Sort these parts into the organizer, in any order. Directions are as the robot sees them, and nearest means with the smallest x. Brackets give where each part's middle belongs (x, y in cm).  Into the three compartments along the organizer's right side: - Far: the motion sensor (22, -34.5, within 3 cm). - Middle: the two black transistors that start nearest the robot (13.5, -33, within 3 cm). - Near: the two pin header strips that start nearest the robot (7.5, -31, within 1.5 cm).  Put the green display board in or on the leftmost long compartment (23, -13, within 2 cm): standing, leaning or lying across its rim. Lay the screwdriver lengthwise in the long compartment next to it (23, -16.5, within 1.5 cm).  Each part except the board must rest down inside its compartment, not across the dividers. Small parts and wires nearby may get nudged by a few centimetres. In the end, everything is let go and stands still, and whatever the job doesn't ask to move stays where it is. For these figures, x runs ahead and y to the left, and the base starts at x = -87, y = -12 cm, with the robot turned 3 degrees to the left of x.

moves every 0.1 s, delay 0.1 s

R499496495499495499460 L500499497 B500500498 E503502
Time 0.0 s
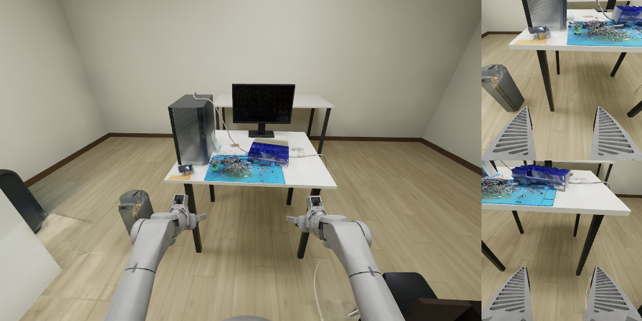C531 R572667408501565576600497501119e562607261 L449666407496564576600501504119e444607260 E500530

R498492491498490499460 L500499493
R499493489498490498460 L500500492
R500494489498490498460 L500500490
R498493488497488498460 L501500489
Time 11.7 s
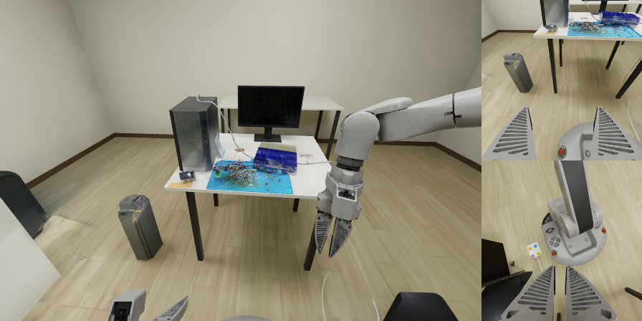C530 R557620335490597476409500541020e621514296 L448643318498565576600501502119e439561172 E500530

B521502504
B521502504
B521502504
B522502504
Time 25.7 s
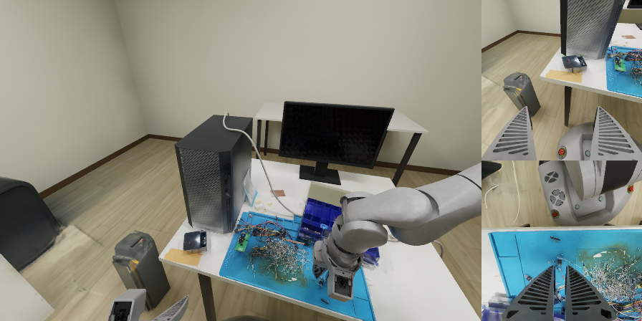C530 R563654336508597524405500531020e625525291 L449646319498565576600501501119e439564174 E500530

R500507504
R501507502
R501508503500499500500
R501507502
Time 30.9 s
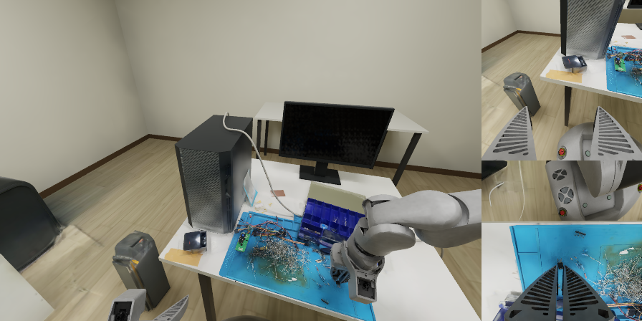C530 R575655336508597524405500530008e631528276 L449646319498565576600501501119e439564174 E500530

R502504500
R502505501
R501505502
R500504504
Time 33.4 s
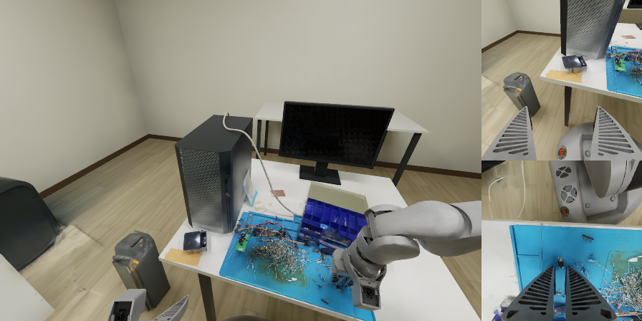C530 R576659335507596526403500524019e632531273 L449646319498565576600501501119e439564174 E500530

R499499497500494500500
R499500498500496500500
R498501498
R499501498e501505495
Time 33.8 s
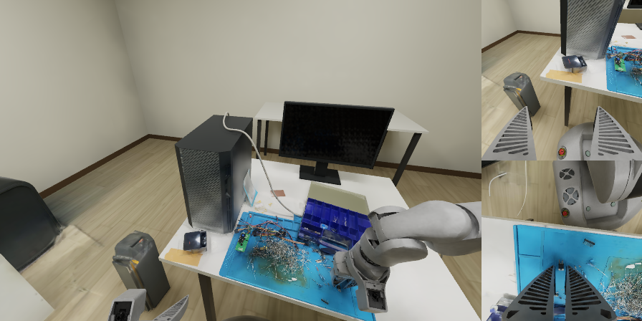C530 R576659334505596526402500518019e632530271 L449646319498565576600501501119e439564174 E500530

R500501499500500500495e501505495
R501502496499500500495
R500501498499500500495
R500500499500500500495
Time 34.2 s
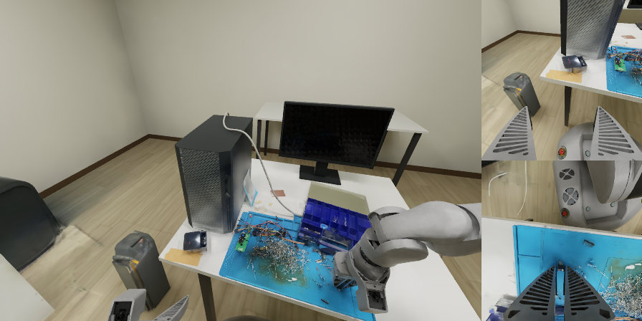C530 R576659333505597526401500517013e633531270 L449646319498565576600501501119e439564174 E500530

R500500500500500500495
R500500500500500500495
R500500499500500500495
R500500499500500500495
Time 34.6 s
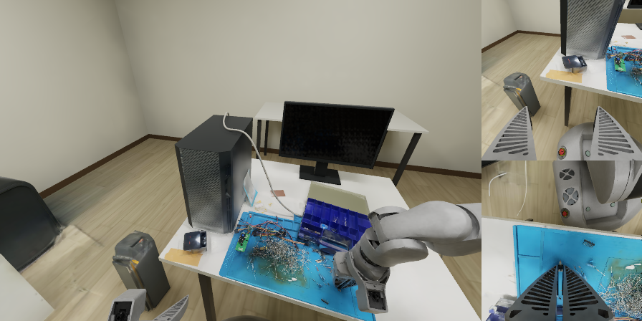C530 R576659333505597526402500517008e633531270 L449646319498565576600501501119e439564174 E500530

R500495500500500500508
R500489500
R500485500
R500484500
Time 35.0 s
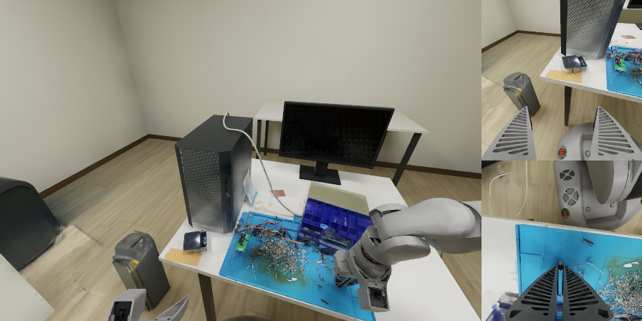C530 R576656333505597526401500517008e633531268 L449646319498565576600501501119e439564174 E500530

R499484501
R499489501
R500496500
hold
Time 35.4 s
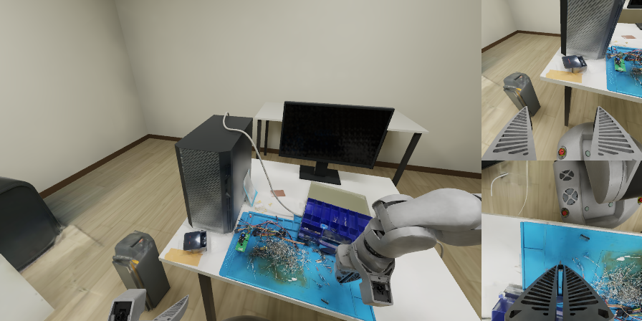C530 R576652334505596526401500517008e633531266 L449646319498565576600501501119e439564174 E500530

hold
hold
R504497502
R507493506
R509491510
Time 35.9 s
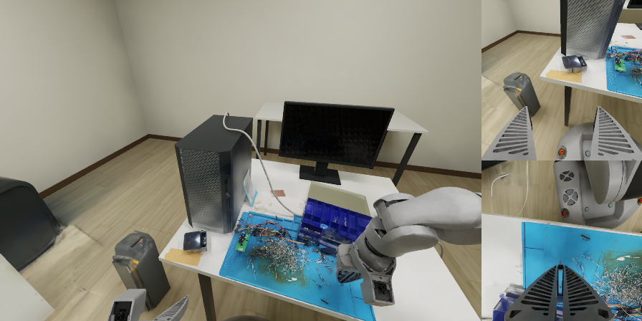C530 R576651334504597526401500517008e633532265 L449646319498565576600501501119e439564174 E500530

R507494507
R507495506500501501500
R508494507
R508492510
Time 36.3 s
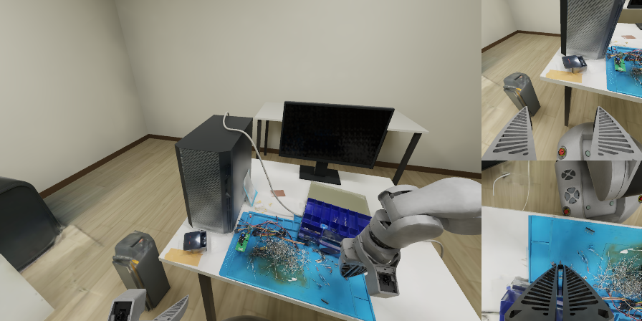C530 R580648337504597525402500517008e634532262 L449646319498565576600501501119e439564174 E500530

R508491511501501501500
R508491511
R507493509
R507494509500501501500
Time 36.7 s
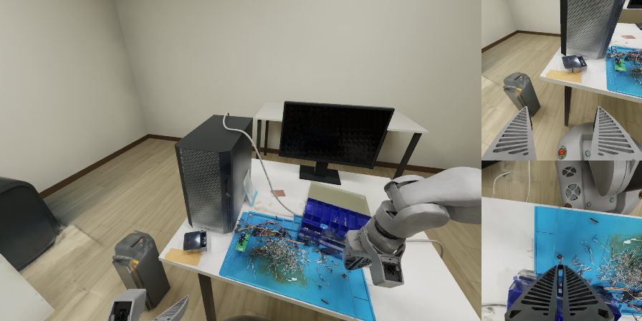C530 R584645340504597526402499518008e633533261 L449646319498565576600501501119e439564174 E500530

R508493510
R509493512
R509493512501501501500
R509493512
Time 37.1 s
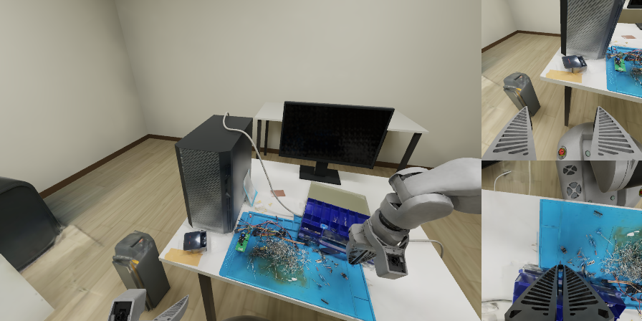C530 R588643344504597525402499519008e633532261 L449646319498565576600501501119e439564174 E500530

R508493512500501501500
R509493512
R507494509
R507495509501501500500
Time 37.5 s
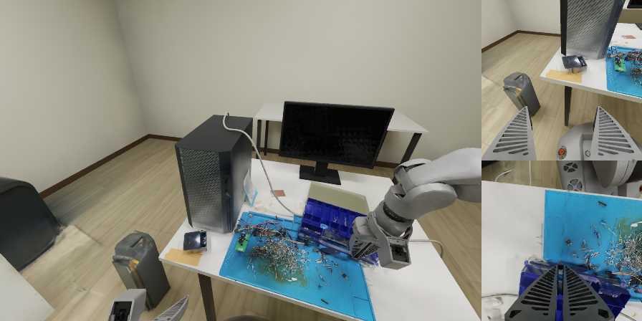C530 R591641347504597525402498520008e633531262 L449646319498565576600501501119e439564174 E500530

R508496511
R509496512
R510497511500501501500
R510498511
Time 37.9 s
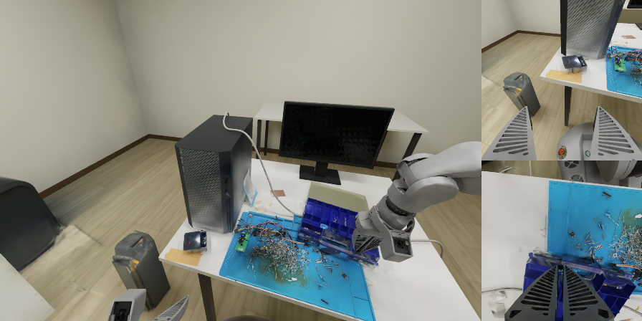C530 R595640352503597526402498521008e633530264 L449646319498565576600501501119e439564174 E500530

R511498511
R510498510
R507498507500501500500
R507499508
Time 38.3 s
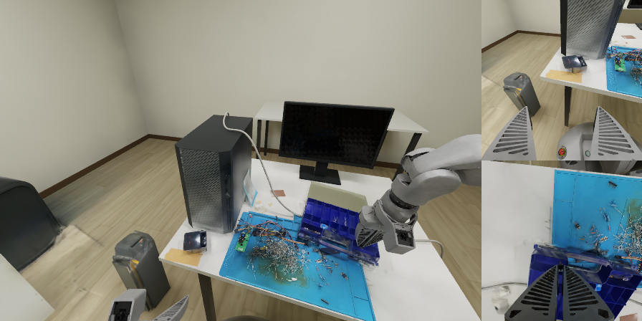C530 R599639355503597526403498522008e633528266 L449646319498565576600501501119e439564174 E500530

R509500510
R510500510500501501500
R510500510
R510500510
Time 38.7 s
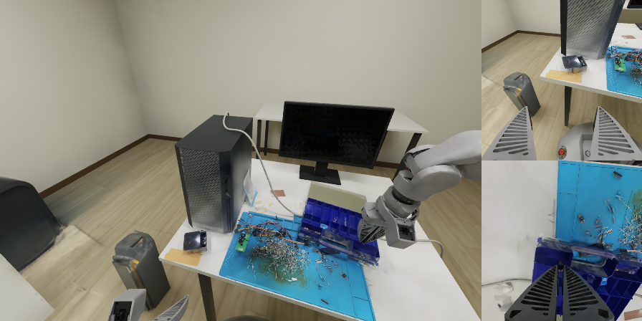C530 R603639360503597526403497524008e633526268 L449646319498565576600501501119e439564174 E500530

R510500510
R508500509
R508500509
R509500510500501501500
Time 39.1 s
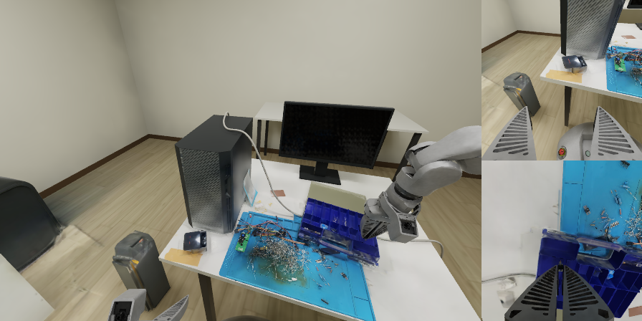C530 R607639363503597526403497524008e633524271 L449646319498565576600501501119e439564174 E500530

R510500510
R510500510
R509500510
R510501511500501501500
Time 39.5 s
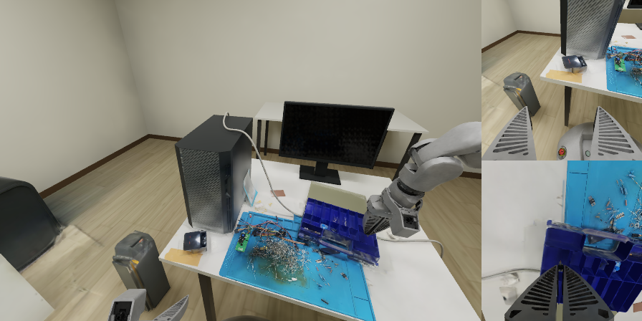C530 R611639367502597526403496525008e632523274 L449646319498565576600501501119e439564174 E500530

R510502511
R510503510
R506502506
R503507504
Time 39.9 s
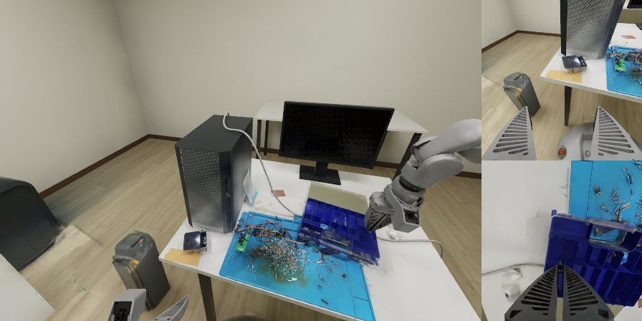C530 R615640371502597526404495526008e631522277 L449646319498565576600501501119e439564174 E500530

R501512504
R502512504
R501512504
R500513504
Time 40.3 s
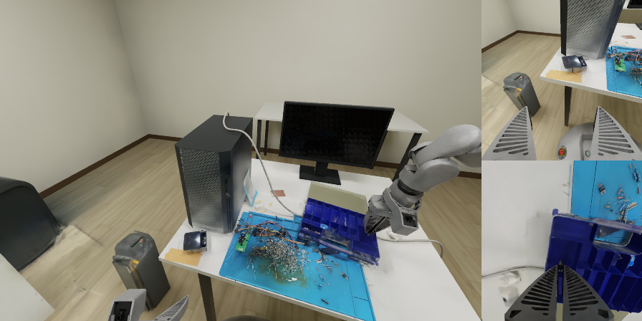C530 R615644371501597525403495526008e630523280 L449646319498565576600501501119e439564174 E500530

R500513503
R500510502
R500508503
R500504504501501500514
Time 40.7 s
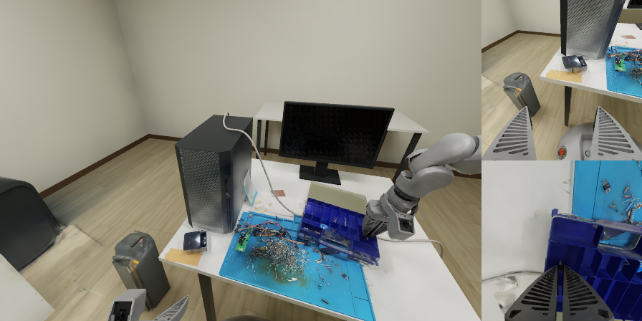C530 R615649371502597525403495526008e630524281 L449646319498565576600501501119e439564174 E500530

R501501503501501500507
R500500503
R500499503
R500499503
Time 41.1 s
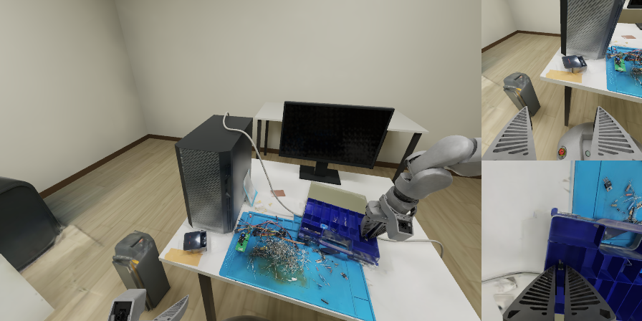C530 R615650371502597525404495526015e630524281 L449646319498565576600501501119e439564174 E500530

R500499503
hold
R500495501
R500491501
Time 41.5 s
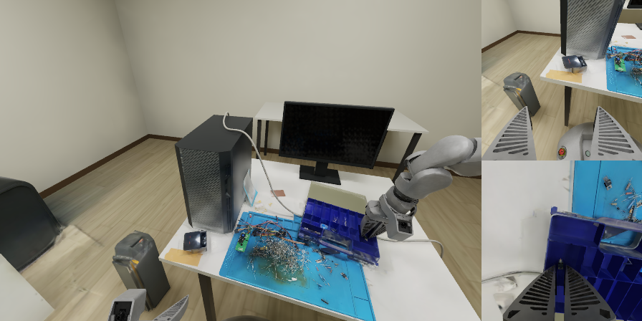C530 R615649372502597526404495527015e630524281 L449646319498565576600501501119e439564174 E500530

R500487500
R500486498
R500487498
R500487497
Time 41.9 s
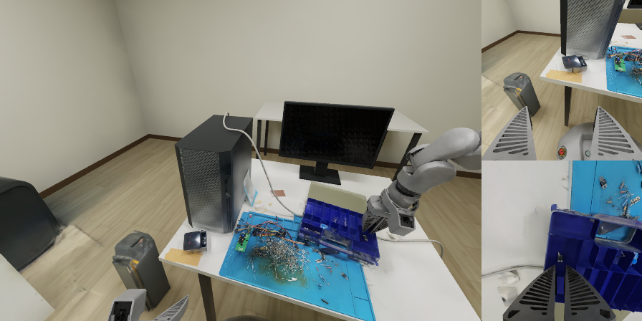C530 R616644373502596527404495527015e630523280 L449646319498565576600501501119e439564174 E500530

R500486497
R500487498
R500493498
R500498497
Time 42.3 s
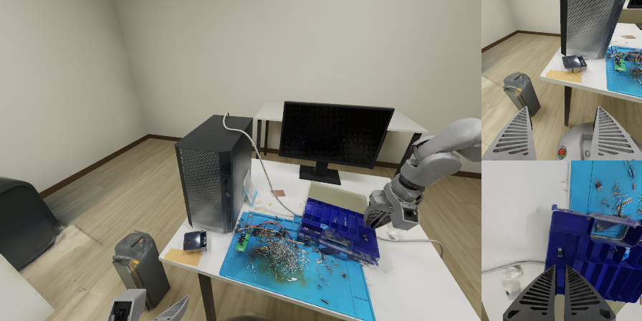C530 R616639373502596527404495527015e630522279 L449646319498565576600501501119e439564174 E500530

R500501496
R500501496
R500501496
R500501497
hold
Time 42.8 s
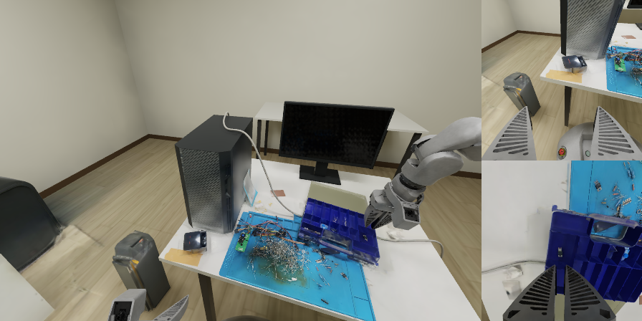C530 R616639373502596526404495527015e631522278 L449646319498565576600501501119e439564174 E500530

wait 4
R496500496499508499500
R492500492499516498500
R490499493501518497500
R490499493501518498500
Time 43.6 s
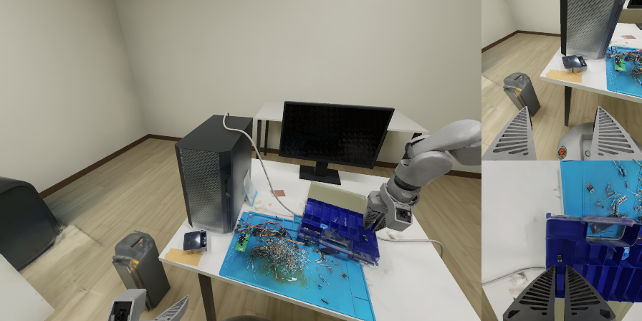C530 R613639369509597524410498543015e631522278 L449646319498565576600501501119e439564174 E500530

R492499496501511499500
R493500496500511499500
R491500493500517498500
R493500496501511498500
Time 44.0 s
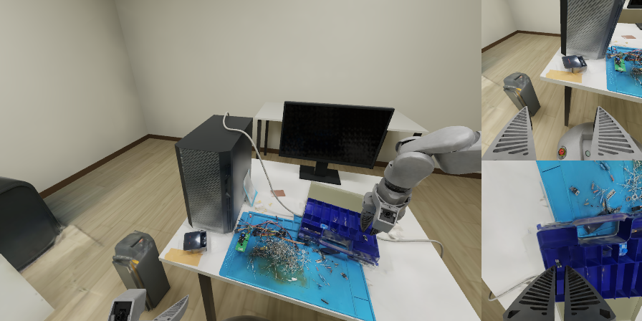C530 R610639366516596521421500561015e631523278 L449646319498565576600501501119e439564174 E500530

R492500495500511499500
R491499493500516498500e494492514
R490500492500518497500e492490519
R491499493500518497500
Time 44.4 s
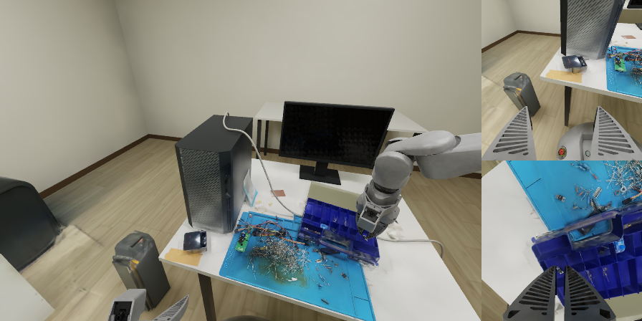C530 R607639363522596516435502576015e629521282 L449646319498565576600501501119e439564174 E500530

R490499493500519497500
R490501490500519497500
R490502490500519497500
R491502490499519497500e483496526
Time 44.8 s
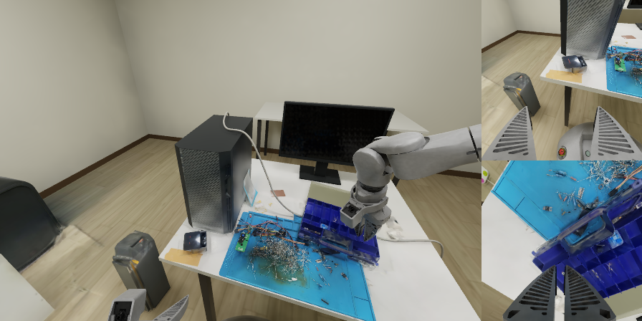C530 R603638361528595510456503590015e625520290 L449646319498565576600501501119e439564174 E500530

R492502490499518497500e482496527
R492499496501518496500
R491500494500519497500
R492502491499519497500
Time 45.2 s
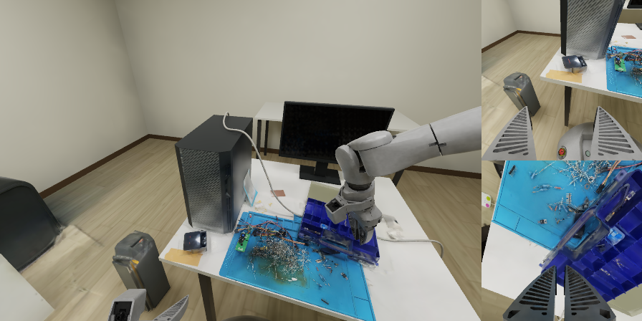C530 R599639357533595501482505598015e619520299 L449646319498565576600501501119e439564174 E500530

R493502491499519497500
R493503491500519497500e480504520
R493504491500519497500e479504519
R494501496500518496500
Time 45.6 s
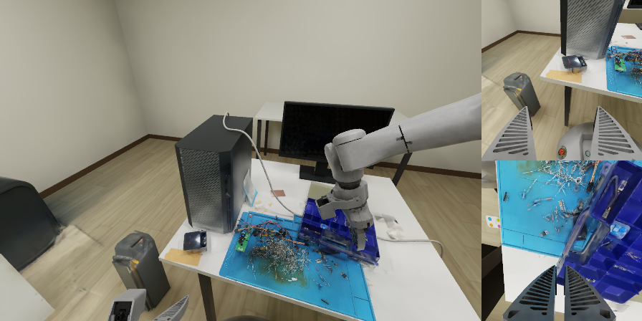C530 R596639352534593490511507599015e612523307 L449646319498565576600501501119e439564174 E500530

R493504495500519496500
R493506492500519497500
R494508491499519497500
R495508491499519497500e475496516
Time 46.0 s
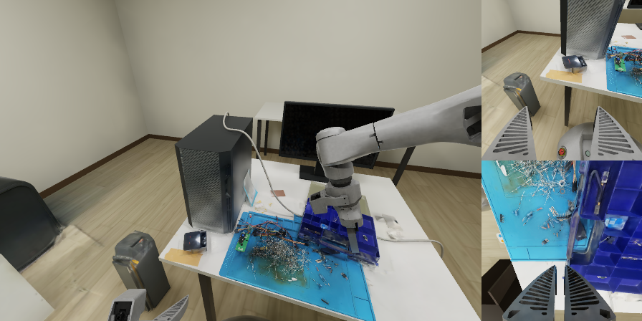C530 R592641349533592478541507591015e603528314 L449646319498565576600501501119e439564174 E500530

R494507495500519496500
R493504502502519496500
R497500506502510497500
R499501503501509497500
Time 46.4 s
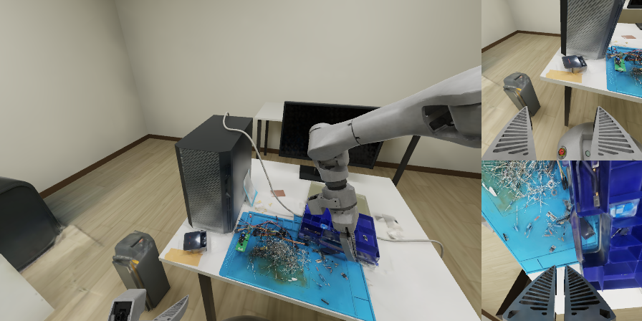C530 R589644346530591470560506579015e595527318 L449646319498565576600501501119e439564174 E500530

R497505497500513497500e484499507
R498504500501511497500
R496505502501509498500
R497506497500510498500
